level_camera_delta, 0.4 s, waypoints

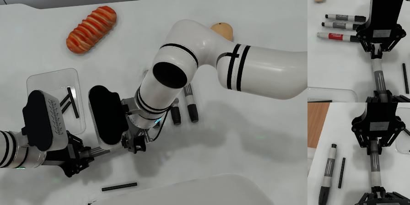R -56 720 196, -28 96 -9, -31 0 95, 12. L -141 723 167, 47 87 16, 32 0 -95, 19. Camera 774, 0 93 37, 100 0 0

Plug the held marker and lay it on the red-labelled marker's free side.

R500499501500501501515 L502499500500500500481
